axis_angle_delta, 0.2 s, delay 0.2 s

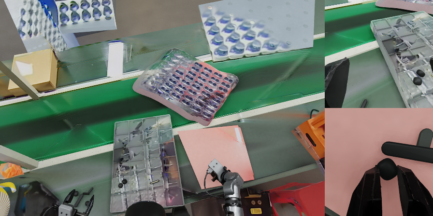R 238 -296 15, 36 30 -88, 63 -78 0, 16. L 161 288 199, 91 -32 -27, -32 -95 4, 80. Camera 63 -43 1138, 45 -2 -90, -7 -100 -1

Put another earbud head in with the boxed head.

right position: 0.0 0.6 3.3; rotation: -0.55 -0.12 0.83 4.6; gripper: 0.0
left position: 0.0 0.0 0.0
